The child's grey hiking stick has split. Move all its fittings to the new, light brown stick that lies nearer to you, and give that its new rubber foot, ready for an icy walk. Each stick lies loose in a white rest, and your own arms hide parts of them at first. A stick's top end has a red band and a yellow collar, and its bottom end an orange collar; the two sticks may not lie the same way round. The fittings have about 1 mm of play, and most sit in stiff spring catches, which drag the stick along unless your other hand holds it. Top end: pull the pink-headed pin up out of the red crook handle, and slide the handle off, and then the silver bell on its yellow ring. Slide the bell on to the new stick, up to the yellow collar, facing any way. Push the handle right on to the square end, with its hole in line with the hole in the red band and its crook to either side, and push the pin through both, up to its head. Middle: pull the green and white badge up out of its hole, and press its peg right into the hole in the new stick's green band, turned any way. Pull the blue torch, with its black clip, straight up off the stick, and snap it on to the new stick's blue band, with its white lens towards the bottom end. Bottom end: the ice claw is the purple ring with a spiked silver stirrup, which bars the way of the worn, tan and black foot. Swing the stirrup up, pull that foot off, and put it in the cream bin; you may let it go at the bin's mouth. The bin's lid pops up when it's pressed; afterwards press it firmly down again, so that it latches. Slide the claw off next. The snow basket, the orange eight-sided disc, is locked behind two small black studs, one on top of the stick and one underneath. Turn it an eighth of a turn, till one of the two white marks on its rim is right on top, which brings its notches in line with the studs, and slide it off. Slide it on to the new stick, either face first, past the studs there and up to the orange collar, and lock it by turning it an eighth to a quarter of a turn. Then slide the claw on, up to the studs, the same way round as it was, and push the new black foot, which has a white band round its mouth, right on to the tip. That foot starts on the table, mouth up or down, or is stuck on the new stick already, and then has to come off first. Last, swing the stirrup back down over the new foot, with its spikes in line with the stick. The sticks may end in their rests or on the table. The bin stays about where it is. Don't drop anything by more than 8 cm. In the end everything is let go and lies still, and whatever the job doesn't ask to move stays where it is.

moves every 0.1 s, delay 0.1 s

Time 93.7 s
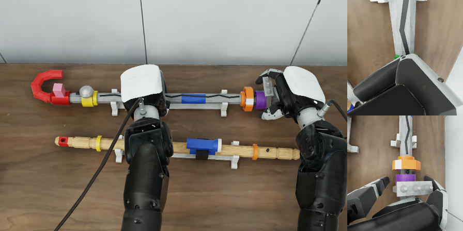C563 R550704364455588516499482598066e558682264 L495705364534593514504484599022e483674263

R499502500499499501460
R499503499498499500460
R499504498498500500463
R499503499499500501463
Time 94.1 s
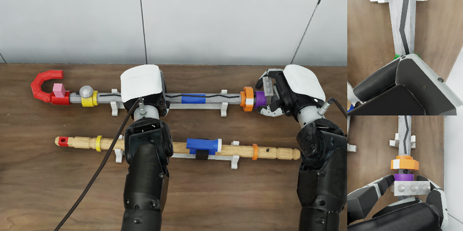C563 R550703365455588516498481598041e558681264 L495705364534593514504484599022e483674263

R499503498499500501463
R499503498
R499504499
R499503499
R499504498
R499504498
R499503498
R499503498
R499503499
R499504498
R499503498
R499503498
R499504498
R499503499
R499503499
R499504498
R499504498
R499503499
R499503498
R499504498
R499503498
R499504498
R499504498
R499504498
R499503498
R499504498
R499503499498500500519
R499503499498500500519
R498503498499499501516
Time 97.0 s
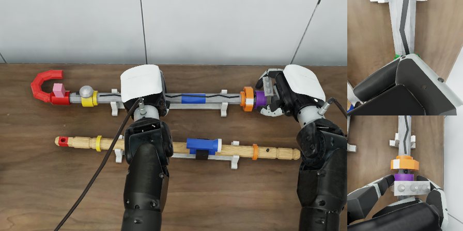C563 R550704365455588516498481598046e558681264 L495705364534593514504484599022e483674263

R499503498499499501505
R499503499
R500503499
R500503499
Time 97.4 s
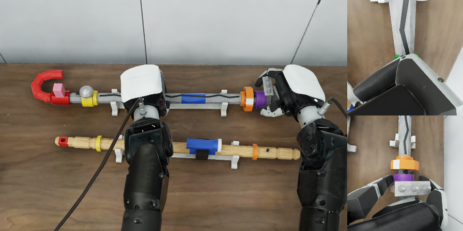C563 R550704365454587516498481598048e558681264 L495705364534593514504484599022e483674263

R500503498
R499503498
R501498498
R502492498
R506479498499500500521
R509466499500501500521
R510462501502501500512
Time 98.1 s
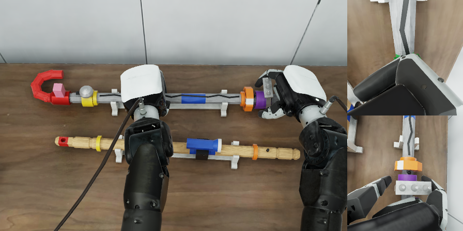C563 R550701362454588511497486599064e559681265 L495705364534593514504484599022e483674263

R511460504504502500500
R508475504503502500500
R504489503
R502496502
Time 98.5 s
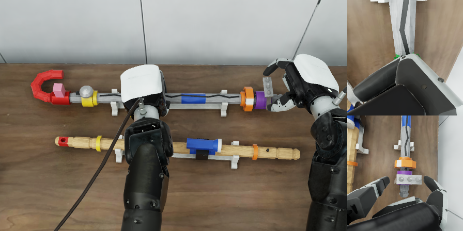C563 R552692363454588514497483599065e560679266 L495705364534593514504484599022e483674263

R502496502
R502496502
R502496502
R502496502
R502496502
R502495502
R502496502
R501497501
R501497501
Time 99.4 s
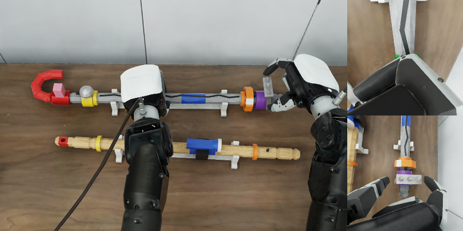C563 R552692363454588514498483599066e560679266 L495705364534593514504484599022e483674263

R501497501
R501498501
R501498501
R501498501
R501498501
R501498501
R501498501
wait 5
R498509501
R496517501
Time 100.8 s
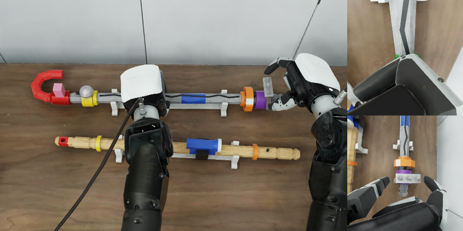C563 R553691364454588516499482598066e560679266 L495705364534593514504484599022e483674263

R493523500
R492523498
R493521498
R494518498
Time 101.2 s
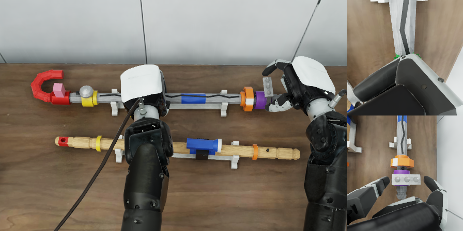C563 R552697365454587516500482598066e559680266 L495705364534593514504484599022e483674263

R495514498
R495512497
R495512498
R495512498
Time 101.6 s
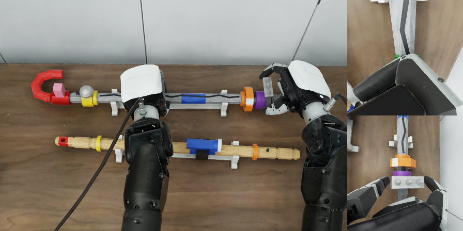C563 R551700365454587516500482598066e559680265 L495705364534593514504484599022e483674263

R495512497
R495510497
R496508497
R496506498499498499460
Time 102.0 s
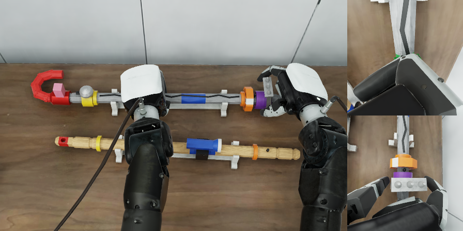C563 R551703365454587516500482598066e558681265 L495705364534593514504484599022e483674263

R497505498499498499460
R497504498500499499460
R497503498500499500464
R497502498500499500464
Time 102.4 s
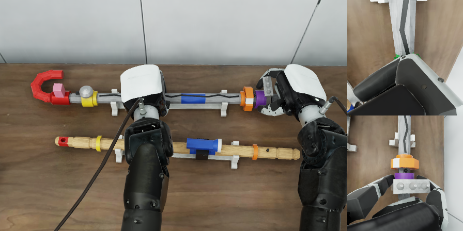C563 R550704365454587515499482598041e558681265 L495705364534593514504484599022e483674263

R498502498500499500464
R498502498
R498503498
R498503498
R498503498
R498503498
R498503498
R498502499
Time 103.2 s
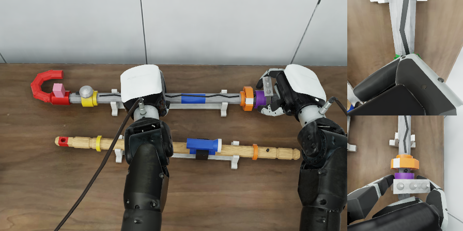C563 R550704365454587516499482598041e558681265 L495705364534593514504484599022e483674263

R498502499
R499502499
R499502499
R499502499
R499502499
R499502499
R499502499
R499502499
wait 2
R499501499499500500514
R499501499499500500512
R499501500499500500511
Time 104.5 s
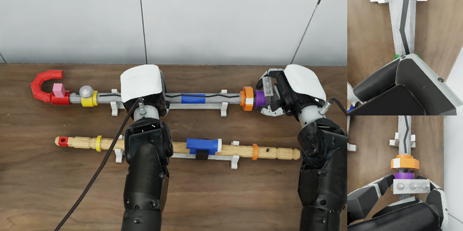C563 R550704365454588516499482598041e558681265 L495705364534593514504484599022e483674263

R498501500498500501500
R497502499496499501500
R496502499494499502500
R495502499494499502500
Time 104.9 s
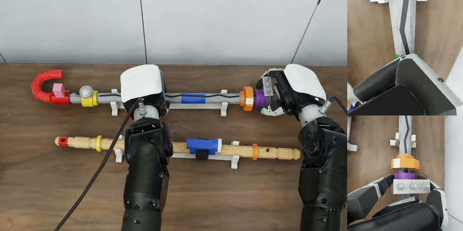C563 R550704365454588513498485599041e559680265 L495705364534593514504484599022e483674263

R495503499496499502500
R495503499497500501460
R496503499498500501460
R496503498498500501464
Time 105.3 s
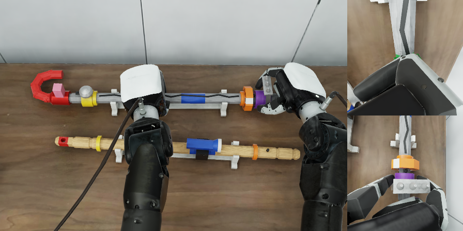C563 R550704365453587511498487599040e559679267 L495705364534593514504484599022e483674263

R496503498498499501464
R496503498498499500464
R496503498
R496503498
R496503498
R496503498
R496503498
R496502499
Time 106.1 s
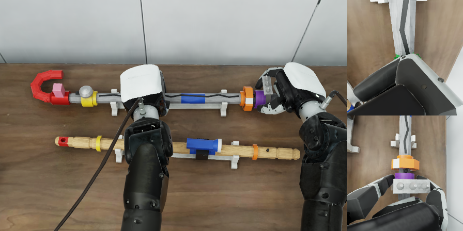C563 R550704365453588510498488599040e559679267 L495705364534593514504484599022e483674263

R497503499
R496503498
R497503498
R497503498
R497502498499500501530
R497502498499500501530
R496503498499500501524
R498502499499500500507
R498502499
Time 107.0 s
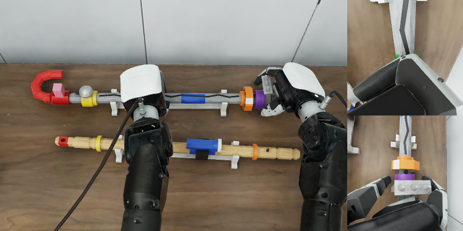C563 R549704365452587510498488599059e559679267 L495705364534593514504484599022e483674263

R498502499
R498502499
R498502499
R498502499
R498502499
R498502499
R498502499
R498502499
R498502499
R498502499
R498502499
R498502499
R498502499
R498502499
R498502499
R498502499
R498502499497500500505
R498501499494500500505
R498501499491500500500
R499501500490500500500
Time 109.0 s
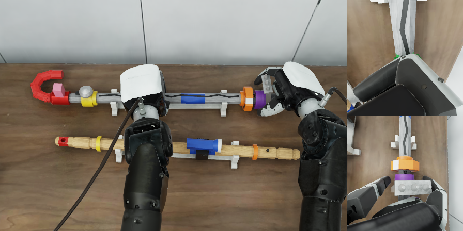C563 R549704365452588505500494600061e558677269 L495705364534593514504484599022e483674263

R499501500489500499500
R499501500489500499500
R499501500492500499500
R500501500494500500500
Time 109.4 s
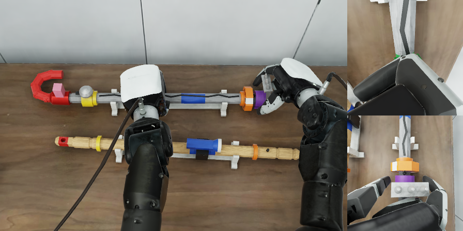C563 R549704365452588494500507600061e559672273 L495705364534593514504484599022e483674263

R501501499497500500500
R502501499
R503501500
R503501500
